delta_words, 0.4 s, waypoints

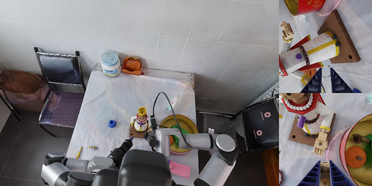R 110 1069 313, -9 88 46, 98 0 20, 18. L -19 1144 301, 49 53 69, -43 84 -34, 17. Camera 1264, 2 87 49, 100 -2 0

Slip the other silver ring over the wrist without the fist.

R right 1 tipaway 0 close 18 L left 6 up 18 away 29 tipaway 15 cw 4 tipleft 2 close 3
